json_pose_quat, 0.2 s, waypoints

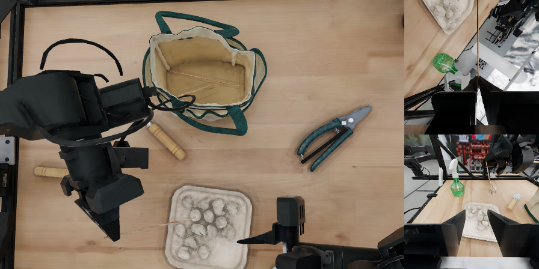R -115 -23 124, 0 92 -40, 100 1 1, 40. L -75 169 181, -92 -26 -31, -9 -61 79, 1. Camera 4 -1 706, 12 8 -99, 0 -100 -8
{"right": {"position": [-0.115, -0.023, 0.124], "rotation": [0.384, -0.587, -0.598, -0.388], "gripper": 0.040}, "left": {"position": [-0.075, 0.169, 0.181], "rotation": [0.345, 0.758, -0.278, -0.478], "gripper": 0.001}}

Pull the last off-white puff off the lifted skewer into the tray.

{"right": {"rotation": [0.383, -0.591, -0.597, -0.385], "gripper": 0.041}, "left": {"position": [-0.034, 0.135, 0.214], "rotation": [0.363, 0.784, -0.196, -0.463], "gripper": 0.000}}
